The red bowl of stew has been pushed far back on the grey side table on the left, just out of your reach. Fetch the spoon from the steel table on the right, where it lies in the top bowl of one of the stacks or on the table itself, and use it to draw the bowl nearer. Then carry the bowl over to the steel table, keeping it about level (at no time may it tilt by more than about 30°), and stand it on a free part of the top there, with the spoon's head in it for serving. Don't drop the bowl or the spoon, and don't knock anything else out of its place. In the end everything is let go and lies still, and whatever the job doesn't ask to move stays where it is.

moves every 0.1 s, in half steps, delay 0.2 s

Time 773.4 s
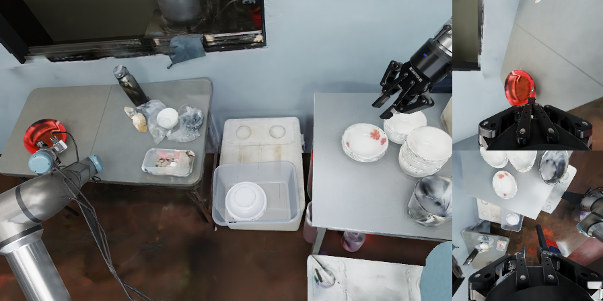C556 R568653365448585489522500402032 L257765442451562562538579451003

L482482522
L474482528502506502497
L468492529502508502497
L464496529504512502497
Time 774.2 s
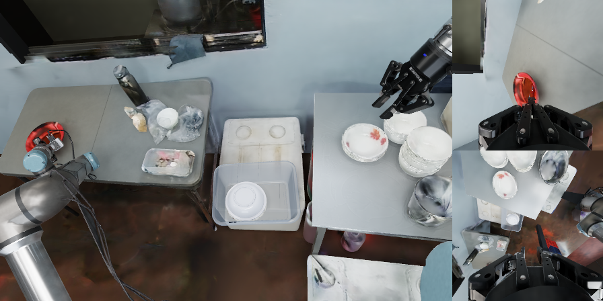C556 R568653365448585489522500402032 L252763447454560565535580451003

L473498518502508502497
L475498518502508502497
L475498518502508502497
L477498516502508502497
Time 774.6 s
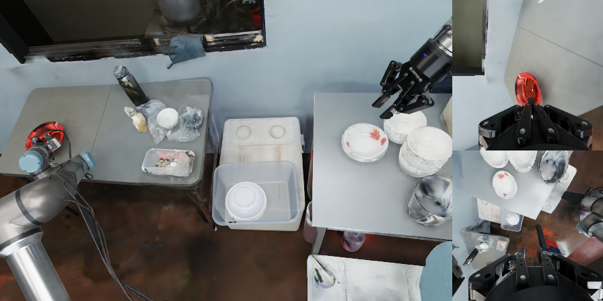C556 R568653365448585489522500402032 L249763449456559568533581451003

L479498516502506502497
L485498511
L487498511502504502497
L487498509
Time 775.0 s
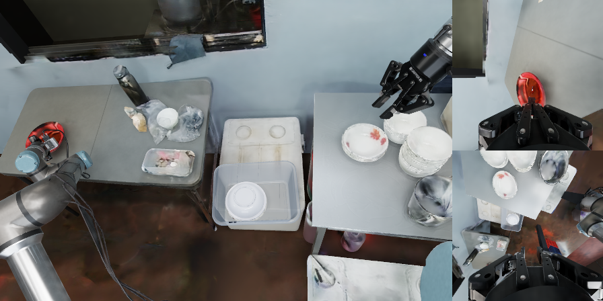C556 R568653365448585489522500402032 L247763451458558569531581450003

L487498509502504502497
L487498509
L489498507502504502497
L491498507
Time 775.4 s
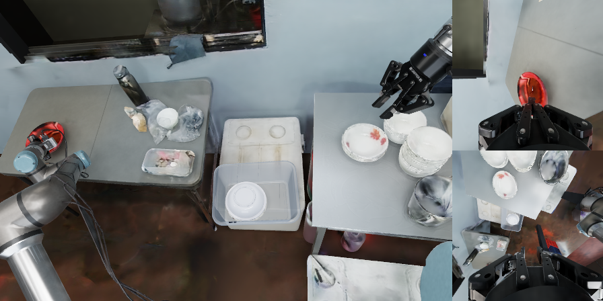C556 R568653365448585489522500402032 L245762452458558570529582450003

L491498507
L493498507502504500497
L492498505
L492498505
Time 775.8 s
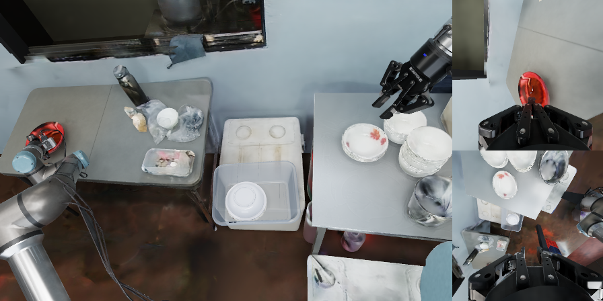C556 R568653365448585489522500402032 L244762453459557571528582450003

L492498505
L492498505
L492498505
L494498504500502502497
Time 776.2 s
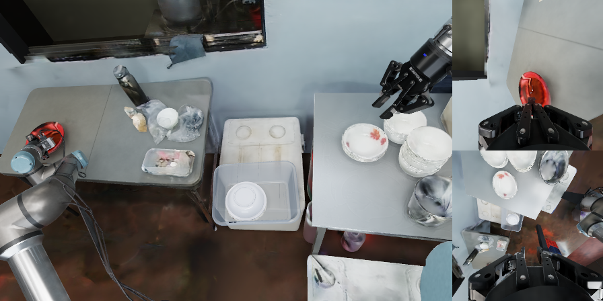C556 R568653365448585489522500402032 L243762453460557572528582450003

L494498504
L494498504
L492498505502502500497
L492498505
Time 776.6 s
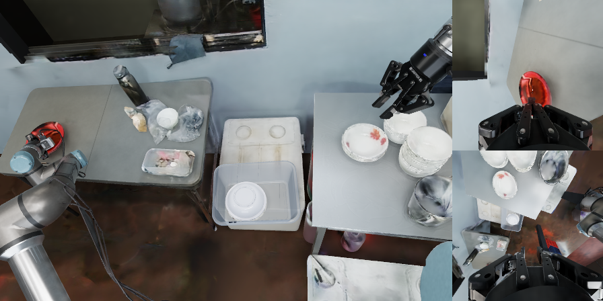C556 R568653365448585489522500402032 L242762454460557572527582450003

L494498504
L496500502
hold
hold
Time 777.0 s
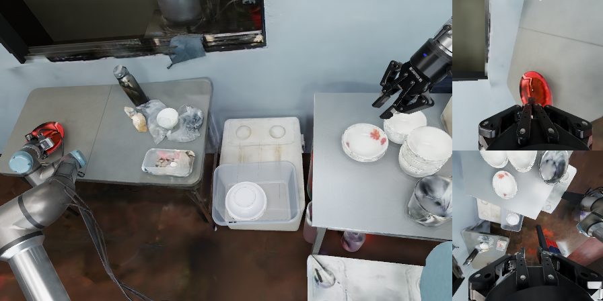C556 R568653365448585489522500402032 L242762454461556573527583451003

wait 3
L494502501
L490506501
L482510500
L476516500
L474518500498498502497
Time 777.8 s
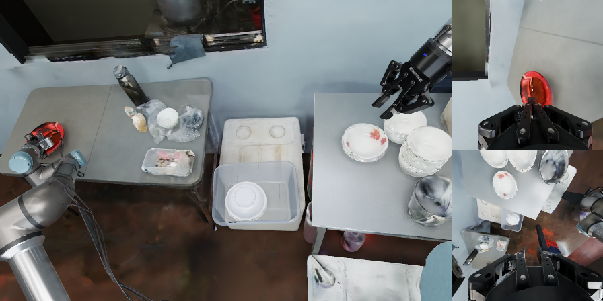C556 R568653365448585489522500402032 L241763455461556573527583451003

L472520500
L480522496498498502514
L489524491500498500510
L497528486500500500527
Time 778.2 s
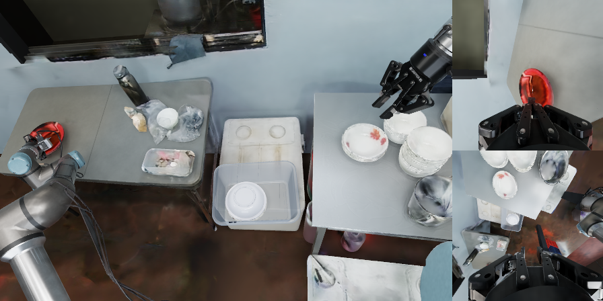C556 R568653365448585489522500402032 L238764455460556573527583451003

L504530482500500500526
L510534479500500500529
L512536477500500500527
L514538477500500500516
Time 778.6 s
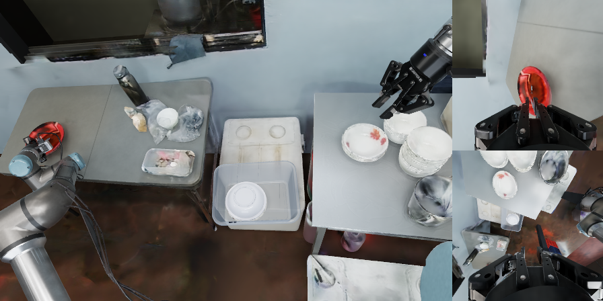C556 R568653365448585489522500402032 L237768453460556573527583451023

L514540475498500500511
L510532481
L510534481
L510536481
